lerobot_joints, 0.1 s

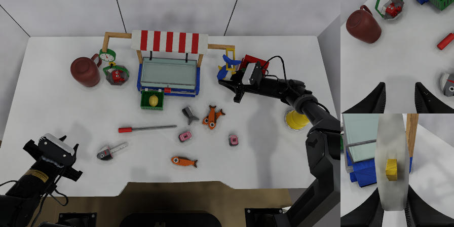R joints -10 124 -77 -97 -63 50, 476 -191 71, 40 84 -38, 90 -43 1, 20. L joints -10 44 -34 4 38 31, 237 274 169, 70 -10 -70, -52 -75 -41, 31. Camera 127 2 757, 31 -1 -95, -2 -100 0
{"right_j1.pos": -10.0, "right_j2.pos": 124.1, "right_j3.pos": -77.1, "right_j4.pos": -96.5, "right_j5.pos": -62.7, "right_j6.pos": 50.5, "right_grip.pos": 20, "left_j1.pos": -9.7, "left_j2.pos": 43.6, "left_j3.pos": -33.9, "left_j4.pos": 4.1, "left_j5.pos": 37.8, "left_j6.pos": 31.4, "left_grip.pos": 31}

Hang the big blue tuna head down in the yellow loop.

{"right_j1.pos": -10.1, "right_j2.pos": 124.5, "right_j3.pos": -77.0, "right_j4.pos": -96.4, "right_j5.pos": -62.7, "right_j6.pos": 50.0, "right_grip.pos": 14, "left_j1.pos": -9.7, "left_j2.pos": 43.6, "left_j3.pos": -33.9, "left_j4.pos": 4.1, "left_j5.pos": 37.8, "left_j6.pos": 31.4, "left_grip.pos": 32}
